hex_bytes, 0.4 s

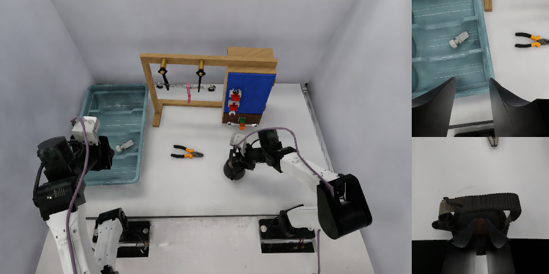R 131 859 418, -76 61 23, 27 -2 96, 10. L -309 649 350, 8 50 86, 100 0 -9, 46. Camera 942, 1 85 53, 100 -1 0

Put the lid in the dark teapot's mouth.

7DB80182F7FD7B07F6FFF8008008008008008007F3
